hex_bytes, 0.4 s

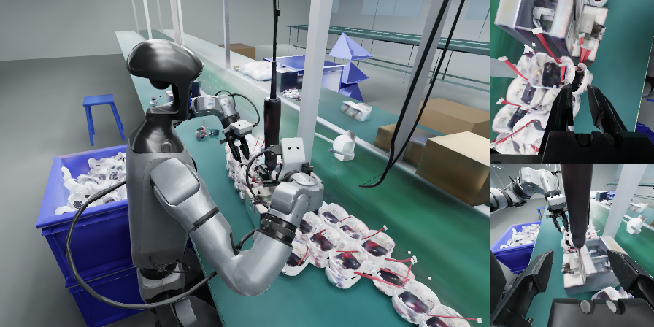R 81 356 606, -20 22 95, 98 4 20, 80. L -6 428 784, 36 85 -39, -82 9 -56, 22. Camera 583, 0 50 87, 100 0 0

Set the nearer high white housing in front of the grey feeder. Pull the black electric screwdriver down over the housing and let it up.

80581485B82A8177F20008117F580D7E07D9828BAA
